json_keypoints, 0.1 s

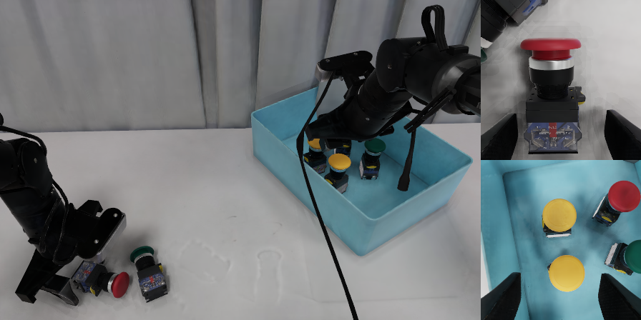R 533 -182 140, 46 13 -88, 31 -95 2, 57. L 359 218 23, -5 -16 -99, -95 31 0, 65. Camera -4 -12 576, 75 -1 -67, -2 -100 -1
{"right": {"points": [477.8, -198.0, 245.2, 520.9, -145.7, 138.9, 545.0, -219.0, 140.7]}, "left": {"points": [364.3, 236.7, 141.1, 318.4, 230.9, 22.6, 398.7, 204.3, 23.0]}}

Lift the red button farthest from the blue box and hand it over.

{"right": {"points": [473.9, -191.0, 258.5, 519.0, -136.8, 153.9, 544.4, -210.4, 155.7]}, "left": {"points": [366.3, 232.5, 139.3, 319.9, 226.8, 20.8, 400.9, 198.6, 21.5]}}
